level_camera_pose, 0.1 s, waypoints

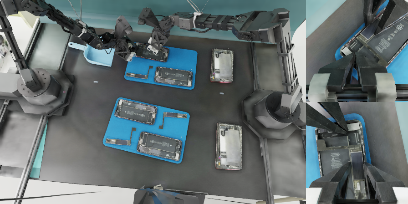R 5 755 606, -44 89 11, 33 5 94, 19. L -68 757 601, 65 63 42, 53 1 -85, 0. Camera 778, 2 92 39, 100 -2 0
R501689401456589511533505594019 L483689400565563542553501415000

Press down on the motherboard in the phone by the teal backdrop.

R501686401455589511534505594027 L483689400565564541553501415000
